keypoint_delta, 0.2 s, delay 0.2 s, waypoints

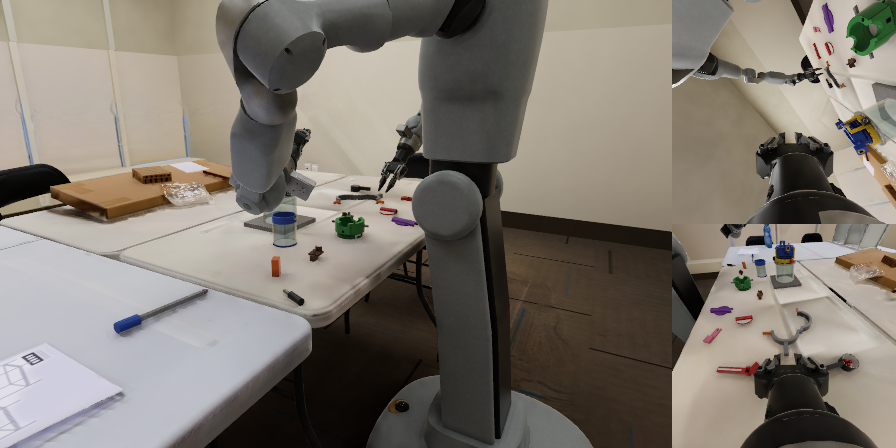R 173 339 1561, -49 71 -51, -72 0 69, 32. L -73 100 1090, 24 -23 94, -46 83 32, 22. Camera 371, 0 29 96, 100 0 0

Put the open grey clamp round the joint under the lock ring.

R495508496499498500504498493 L500500500498504501502497498
